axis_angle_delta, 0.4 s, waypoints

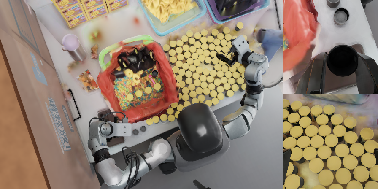R 303 -270 170, 71 34 -62, 38 -92 -8, 82. L 131 253 131, -15 -39 -91, -93 36 1, 26. Camera 84 178 1325, 13 -5 -99, -34 -94 0

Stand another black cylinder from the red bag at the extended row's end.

right position: 0.0 0.0 0.0
left position: -2.6 -0.4 -4.9; rotation: -0.01 -0.03 1.00 8.3; gripper: 2.0
